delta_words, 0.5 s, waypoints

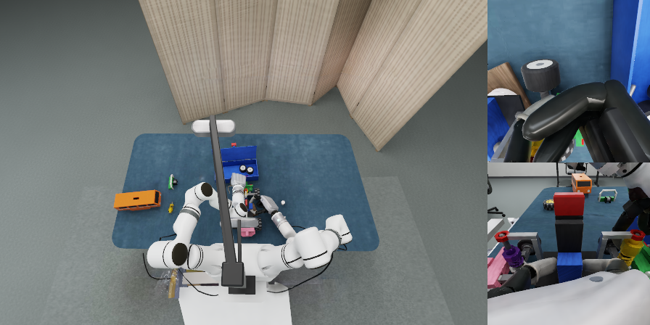R 26 1206 387, -93 36 -3, -3 1 100, 29, tips -1 93 126, -16 120 151, -14 79 81, -30 80 71, -46 83 61. L -35 1231 504, 13 99 -6, 4 5 100, 31, tips 0 90 125, 20 120 148, 18 80 81, 34 81 71, 54 79 71. Camera 1288, -1 88 48, 100 1 0

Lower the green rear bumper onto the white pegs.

R left 1 down 3 near 3 tipnear 1 close 29t500500500i500500500l500500500 L left 1 down 1 tipaway 0 open 11t500499502i500502500r500500500l500500500
